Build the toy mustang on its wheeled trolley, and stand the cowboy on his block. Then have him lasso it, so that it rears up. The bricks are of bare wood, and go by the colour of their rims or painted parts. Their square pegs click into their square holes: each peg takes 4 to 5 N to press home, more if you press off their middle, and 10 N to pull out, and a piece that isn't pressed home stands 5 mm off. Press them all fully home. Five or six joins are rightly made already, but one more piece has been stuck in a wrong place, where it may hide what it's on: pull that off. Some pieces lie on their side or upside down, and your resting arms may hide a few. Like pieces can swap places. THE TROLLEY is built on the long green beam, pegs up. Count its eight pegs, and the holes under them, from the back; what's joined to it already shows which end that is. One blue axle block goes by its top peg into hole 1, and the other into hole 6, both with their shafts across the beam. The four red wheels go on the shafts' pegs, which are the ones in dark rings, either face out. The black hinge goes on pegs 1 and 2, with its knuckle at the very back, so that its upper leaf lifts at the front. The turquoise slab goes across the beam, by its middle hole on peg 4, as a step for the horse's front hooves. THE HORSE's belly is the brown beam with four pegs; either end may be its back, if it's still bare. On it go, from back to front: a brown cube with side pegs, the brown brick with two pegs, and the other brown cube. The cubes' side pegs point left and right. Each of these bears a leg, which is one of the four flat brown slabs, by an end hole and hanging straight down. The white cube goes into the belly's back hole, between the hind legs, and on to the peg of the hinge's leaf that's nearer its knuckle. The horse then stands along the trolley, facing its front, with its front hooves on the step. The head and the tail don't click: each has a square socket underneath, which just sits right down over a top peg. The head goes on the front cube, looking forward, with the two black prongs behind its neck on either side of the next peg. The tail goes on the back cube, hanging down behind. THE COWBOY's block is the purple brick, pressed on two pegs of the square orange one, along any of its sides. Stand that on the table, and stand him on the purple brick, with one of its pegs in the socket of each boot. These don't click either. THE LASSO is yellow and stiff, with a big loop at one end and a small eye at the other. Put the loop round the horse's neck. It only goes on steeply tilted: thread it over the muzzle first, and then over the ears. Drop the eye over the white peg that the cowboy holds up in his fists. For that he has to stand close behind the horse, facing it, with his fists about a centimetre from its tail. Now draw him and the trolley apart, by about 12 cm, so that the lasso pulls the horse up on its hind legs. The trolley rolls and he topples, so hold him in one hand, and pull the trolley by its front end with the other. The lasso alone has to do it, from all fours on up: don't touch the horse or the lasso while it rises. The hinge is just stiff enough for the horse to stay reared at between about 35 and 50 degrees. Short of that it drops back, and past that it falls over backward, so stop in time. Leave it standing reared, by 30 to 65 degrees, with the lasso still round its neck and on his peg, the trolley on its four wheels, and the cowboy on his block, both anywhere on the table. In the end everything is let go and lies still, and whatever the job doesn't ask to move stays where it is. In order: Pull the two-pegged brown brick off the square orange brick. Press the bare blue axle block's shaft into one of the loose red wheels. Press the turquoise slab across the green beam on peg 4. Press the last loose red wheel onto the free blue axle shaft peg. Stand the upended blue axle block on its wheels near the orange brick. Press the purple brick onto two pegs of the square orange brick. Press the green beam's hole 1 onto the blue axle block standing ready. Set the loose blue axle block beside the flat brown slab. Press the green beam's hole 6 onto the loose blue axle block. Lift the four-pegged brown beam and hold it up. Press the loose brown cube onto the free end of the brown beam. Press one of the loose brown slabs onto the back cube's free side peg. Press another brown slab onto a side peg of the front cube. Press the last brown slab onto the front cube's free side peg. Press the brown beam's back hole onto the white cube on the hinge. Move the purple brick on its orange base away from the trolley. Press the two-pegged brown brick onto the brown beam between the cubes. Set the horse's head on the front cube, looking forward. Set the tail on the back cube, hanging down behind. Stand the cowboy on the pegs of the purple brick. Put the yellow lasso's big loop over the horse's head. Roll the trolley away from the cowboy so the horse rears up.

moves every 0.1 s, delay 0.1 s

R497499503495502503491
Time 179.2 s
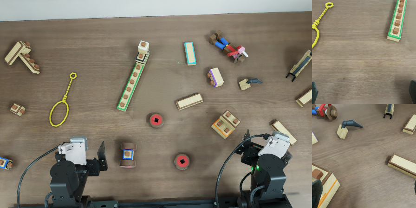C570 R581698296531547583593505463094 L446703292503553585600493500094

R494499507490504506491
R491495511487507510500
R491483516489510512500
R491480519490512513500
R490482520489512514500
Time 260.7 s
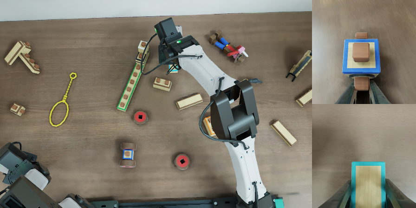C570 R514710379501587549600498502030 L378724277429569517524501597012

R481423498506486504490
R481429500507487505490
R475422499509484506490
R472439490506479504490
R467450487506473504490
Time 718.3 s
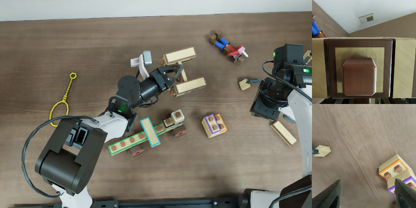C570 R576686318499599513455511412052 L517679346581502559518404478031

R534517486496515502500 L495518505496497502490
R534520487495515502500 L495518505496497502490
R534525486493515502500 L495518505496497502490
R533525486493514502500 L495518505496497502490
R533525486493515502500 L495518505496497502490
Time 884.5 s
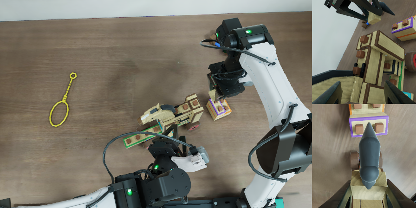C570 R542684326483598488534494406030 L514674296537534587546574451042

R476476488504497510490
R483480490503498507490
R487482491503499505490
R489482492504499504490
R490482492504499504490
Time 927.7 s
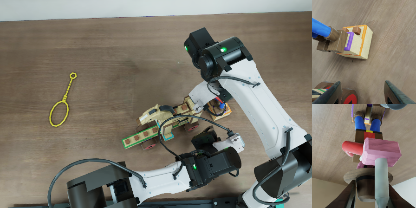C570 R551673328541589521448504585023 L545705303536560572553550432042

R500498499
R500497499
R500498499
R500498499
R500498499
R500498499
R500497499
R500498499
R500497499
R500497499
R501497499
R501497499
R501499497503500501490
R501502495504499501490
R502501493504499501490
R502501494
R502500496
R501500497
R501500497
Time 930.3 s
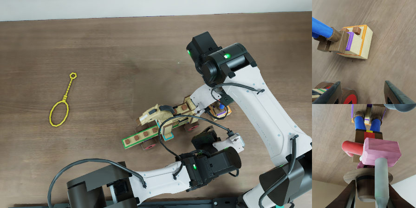C570 R551673327540589524448500585023 L545705303536560572553550432042

hold
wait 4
R499498501501499500534 L487498492494505501500
R498495503502499500534 L475497484487509502500
R498495503503499500525 L465490479484510500500
R498494504 L468478478485510495500
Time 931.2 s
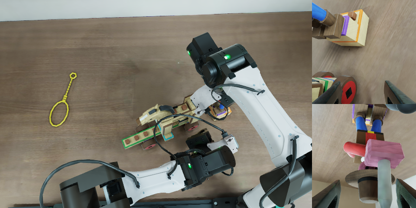C570 R551674327540589524448500585055 L539707300534567566548547426042

R499494504 L471477476485509494500
R499494503 L469480476486507495500
R499494503 L468481477487504494500
R499494503 L467481479488502493500
R500494503 L479486484491502494500
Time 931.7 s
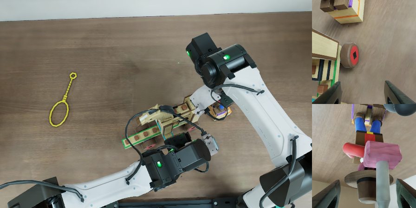C570 R551674327539589524447500585055 L524698293540576551546532417042

R497486502506500502500 L477488485491500494500
R494477500509500503500 L471491484490499496500
R492470498511501504500 L463487483489497495500
R494474500510501504500 L476488487492498494500
R494471502511502504500 L476491488493497495500
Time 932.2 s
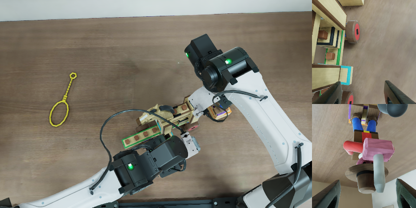C570 R549670326537588530446494584055 L512692289543579544549521415042

R494468501512502504500 L469496487491497497500
R491464500514502505500 L460495486490495497500
R495469500512502505500 L474494489493497496500
R495475498510504508500 L475496492494497497500
R495480496509506510500 L469501494492496501500
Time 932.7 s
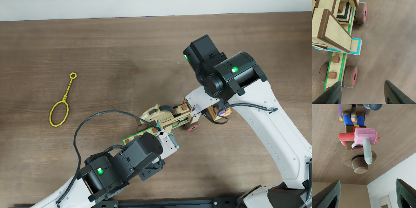C570 R546662324533586539447483583055 L499688286541581541556513418042

R492481493509507513500 L460499496492495501500
R492485494507505512500 L475497497495499500500
R492491493505506513500 L478494502496500500500
R492498493503506515500 L474495507495499503500
R491503491502507517500 L469490513495497503500
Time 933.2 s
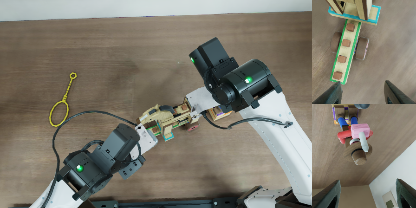C570 R545658321526586545455470584055 L483690286532588535564507424042

R492502493501505514500 L483488511
R493501493501506514500 L484489514498501501500
R492503493501506515500 L480490518496499503500
R492504491501507517500 L474490525496496505500
R494502493501506514500 L484491519498499503500
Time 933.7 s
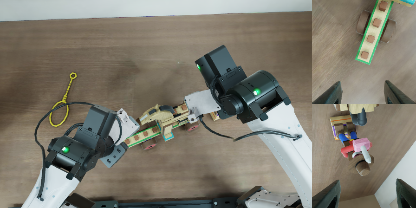C570 R543659318515588546465461585055 L470688292522593530572506431042

R494501493500506514500 L485493521499498503490
R494503494500507515500 L481494525498496504490
R493504492500508517500 L475495531497493506494
R495502494500507514500 L482495523498496505500
R494501494500507514500 L481497524499496505500
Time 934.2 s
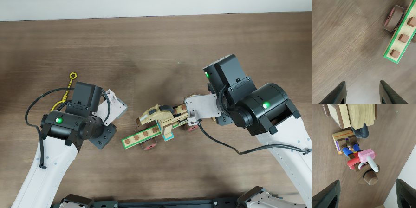C570 R541661315504588547477455586055 L461688302513596525578506438032

R493502494501507515500 L477498527499494505500
R493504492501508517500 L472500533498492506500
R495502493500506514500 L480499525499494505500
R494500493500506514500 L480500525500494505500
R493500494500507516500 L477502528500493504500
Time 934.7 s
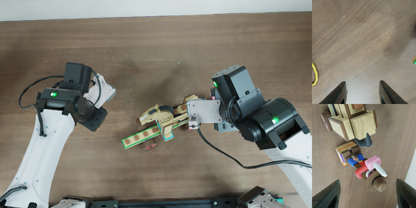C570 R540662311494587549490451586055 L452690312505598521584507446032

R493500492501508518500 L471504534499491504500
R494499494500506514500 L479503526500494503500
R493499494500506514500 L479503525501495501500
R492500494500507516500 L476504527502494500500
R493501492500507518500 L471507533502492499500
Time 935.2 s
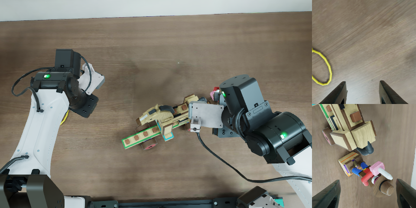C570 R538663309484584552504448585055 L443693321500598519589508455032

R494498494500506514500 L480505523501495499500
R494498494500506514500 L480506522501495498500
R492499494500506516500 L477506525503495497500
R492500491500507517500 L472509530503493496500
R493498493500505514500 L482507521502496496500
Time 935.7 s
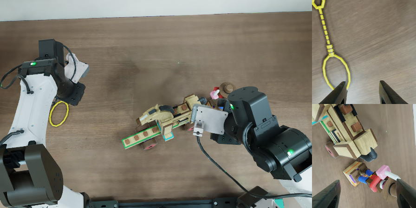C570 R537664305474578556519447583055 L431697331498598518594508467032

R493499494499506514500 L482507520503496495500
R492500493500506516500 L478507522504496494500
R491500491500506518500 L470511526505494493500
R492498492499504514500 L480509519503496494500
R491498492499505515500 L489517516503498495500
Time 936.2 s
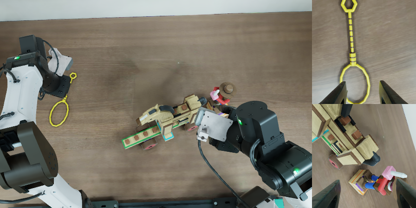C570 R537664302466571562534448578055 L419703338500598520597504477032

R490498491500506517500 L493524518504500496500
R491501490499506517500 L494528517503500496500
R492500489500508520500 L498523507500500496500
R491499489501509523500 L502513501499501496500
R492500487501511525500 L504506499500501497500
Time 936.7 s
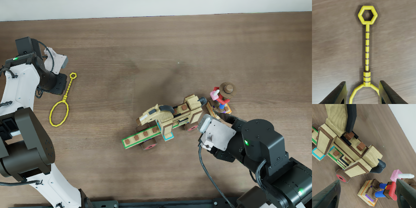C570 R534664298456559567549453574055 L414710344501597523598503480032

R494500487500513525500 L504505499500501497500
R496500488499514525500 L504505498499501497500
R499499491499516525500 L504505498499501497500
R503498497499514518500 L504505498499501497500
R505498499499515517500 L504505498499501497500
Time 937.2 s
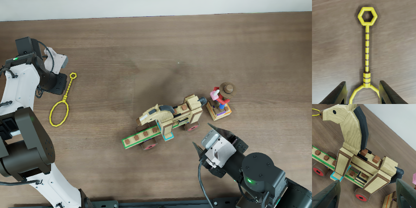C570 R529666290445541573567470568055 L414710344502597524598503480032

R504497500500514517500 L504505498499501497500
R503497498501513517500 L504505498499501497500
R506496502500512512500 L504505498499501497500
R506496502500512511500 L504505498
R505495501501511513500 L503504498
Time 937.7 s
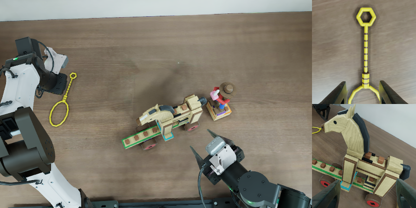C570 R528666288445532577576481562055 L415711344503597524598502480032

R504496498501511515500 L502503498
R506496500501511513500 L501502498
R507495503500510509500 L501502498
R508494506500509506500 L501502498
R506494505500506505500 L501502498
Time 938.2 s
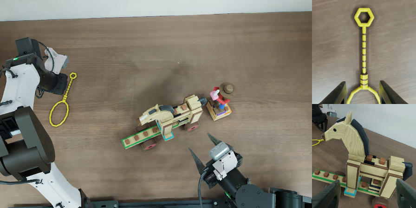C570 R528667286447524581582490557055 L415711344504597524598501480032

R503495503500504504500 L501502498
R502496502500503503500 L501502498
R501496502500502502500 L500502498
R501496502 L500502498
R501496501 L500502499
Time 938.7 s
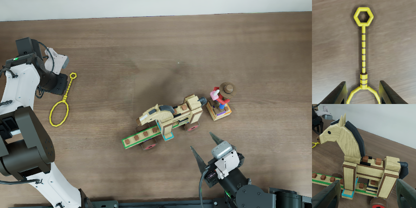C570 R528666286449523583584491554055 L415711344504597523598501479032

R501496501 L501502498
R501496502 L501502498
R501496502 L501501499
R501496501
R501496501
R501496502
R501496501
R501496501
R501496502
R501496502
R501496501
R501496501
R501496502
R501496501
R501496501
R501496502
R501496502
R501496501 L501511501502500500494
R500496501 L501519503504500500494
R501496501 L501520503503500500500
R501496501 L502516503
R501496502 L501513505
R501496502 L500511506
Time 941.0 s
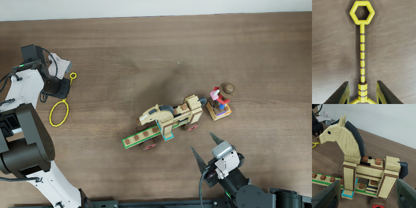C570 R528666286449523583584491554055 L416719344504597525598501479027

R501496501 L500509506
R500496501 L500505504
R501496502 L501505505
R501496501 L501505505
R501496501 L501507506
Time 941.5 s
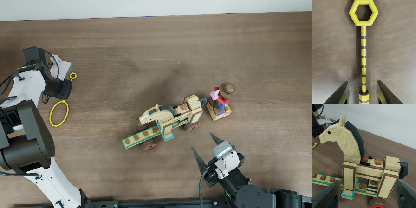C570 R528666286449523583584491554055 L415722345504597525598501479027

R501496502 L501508505
R501496502 L501505505
R501496501 L502502504
R500496501 L502499504
R501496501 L502498504
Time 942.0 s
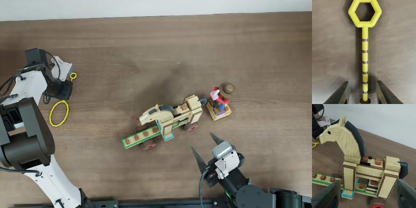C570 R528666286449523583584491554055 L415725345504597525598501479027

R501496501 L502498504
R501496502 L502498504
R501496502 L502498504
R501496501 L502498503
R500496501 L502498503
R501496501 L502498503
R501496501 L501498504
R501496501 L501498504
R501496501 L501498503
R501496502 L501498503
R501496501 L501498503
R500497501 L501498503
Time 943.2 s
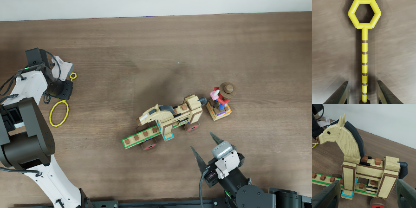C570 R529666286449523583584491554055 L415725345504597525598501479027

R500497501 L501498503
R500497501 L500498502
R500497501 L500498502
R500497501 L500499501
R500497501 L499499501
R500497501 L500499501
R500497501
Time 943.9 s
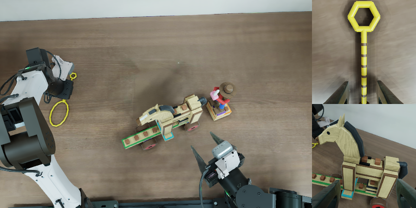C570 R529666287449523583584492554055 L416725346504596526598501480027

R500497501
R500497501
R500498501
R500497501
R500498501 L500499500501501500473
R500498500 L499499500501500500473
R500498500 L500499499500500500493
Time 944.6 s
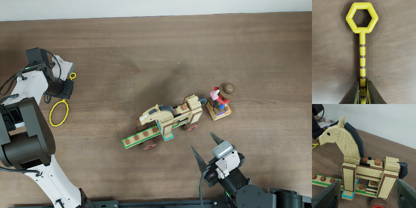C570 R529666287449523583584492554055 L416725346504596526598501480005

R500498500
R500498501
R500498501
R500498501
R500498500
R500498500
R500498501
R500498501
R500498501
R500498500
R500498500
R500498500
R500498501
R500498501
R500498501
R500498500
R500498500
R500498500
R500498501
R500498501
R500498501
R500498500
R500498500
R500498501
R500498501
R500498500
R500498500
R500498501
R500498501 L501484501503501500497
R500498501 L503469502505502499497
R500498500 L503454505509503499497
R500498500 L503446510512504499497
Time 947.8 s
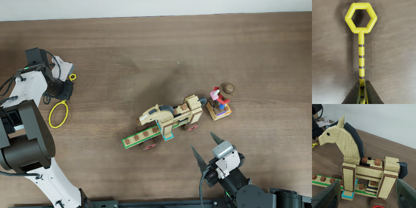C570 R529666287449523583584492554055 L417721344505597526598500479004

R500498500 L512448502515508495497
R500498500 L522452494518511491497
R500498501 L530459484519514488497
R500498501 L532464480519515486497
R500498500 L534467479518516484497
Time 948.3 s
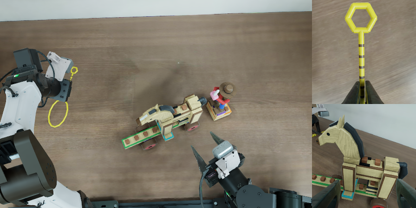C570 R529666287449523583584492554055 L425703339516590541595497470004

R500498500 L535468479518516484497
R500498501 L536467480518517484497
R500498501 L537466479519517483497
R500498500 L537465479519517483497
R499498500 L537466478519516483497
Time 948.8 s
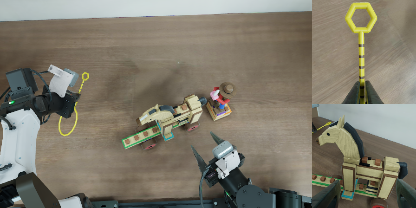C570 R529666287449523583584492553055 L438692328541574553587486452004

R500498500 L536463479519516483497
R500498500 L536460478520516483497
R500498500 L535458478520516483497
R500498501 L535458477520516483497
R500498501 L535458476520516482497
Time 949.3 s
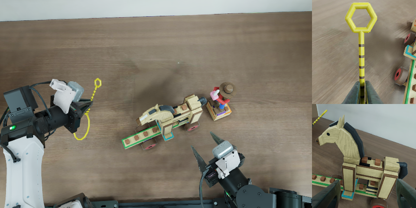C570 R529666287449523583584492553055 L452679318563552558574484434004

R500498500 L535458476520515482497
R500498500 L535457475520515482497
R500498501 L536457473517516481497
R500498501 L533463474512515482497
R500498500 L529470476507514483497
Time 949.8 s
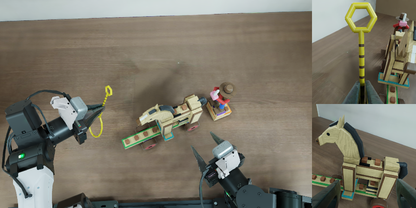C570 R529666287449523583584492553055 L465663309579521558559498419004

R499498500 L524477480501512485497
R500498500 L521482482497511486497
R500498500 L519485485496509487497
R500498500 L518487486495508488497
R500498501 L517492491492506490497
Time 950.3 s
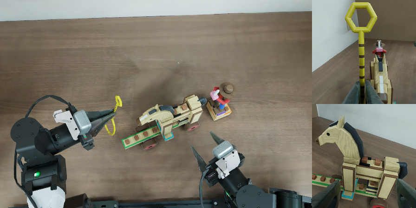C570 R529666287449523583584492553055 L475652301588501547547509412004

R500498501 L516496498490504492497
R500498500 L513497503492502494497
R500498500 L509496507496500496497
R500498500 L507497509497498496497
R500498501 L506497509498497497497
